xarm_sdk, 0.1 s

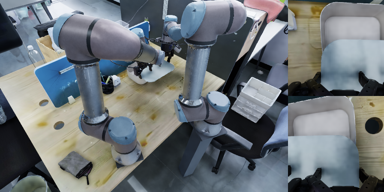R 497 -179 102, -12 12 -99, 34 -93 -15, 88. L 437 -20 101, -1 -17 -99, 36 -92 16, 88. Camera -408 281 862, 64 -22 -74, -33 -94 -1
right.set_servo_cartesian([496.9, -179.2, 102.4, -171.1, 4.1, 20.5])
right.set_gripper_position(850)
left.set_servo_cartesian([436.7, -20.4, 101.4, 170.9, 3.9, 20.5])
left.set_gripper_position(850)

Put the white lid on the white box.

right.set_servo_cartesian([512.7, -172.9, 101.5, -170.8, 4.4, 22.4])
right.set_gripper_position(849)
left.set_servo_cartesian([449.3, -17.3, 101.4, 170.9, 3.9, 22.0])
